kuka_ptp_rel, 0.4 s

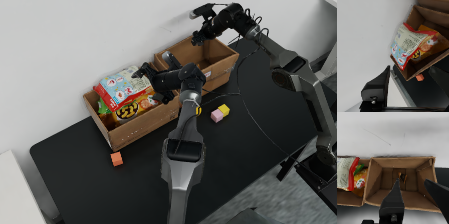R joints 10 134 -141 -3 66 6, 586 -203 263, 56 5 -83, 7 -100 -1, 61. L joints -37 122 -110 49 67 4, 485 95 271, 68 35 -64, -52 -38 -77, 98. Camera -139 392 1066, 50 -31 -81, -53 -85 0

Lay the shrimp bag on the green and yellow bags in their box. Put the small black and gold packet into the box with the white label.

R: PTP_REL {A1 0.02, A2 0.38, A3 -0.58, A4 0.00, A5 0.28, A6 0.01}
R: GRIP(61.8)
L: GRIP(98.1)
